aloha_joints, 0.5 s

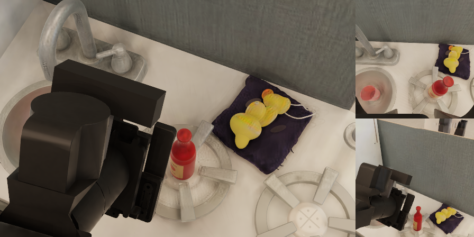R joints 8 25 14 -31 4 3, 186 15 98, 75 3 -66, 5 -100 1, 60. Camera 20 -119 655, 40 17 -90, 40 -92 0
[0.133, 0.433, 0.244, -0.535, 0.072, 0.050, 0.81]

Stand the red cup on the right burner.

[0.742, 0.823, 0.282, -0.338, 0.501, 0.505, 0.81]
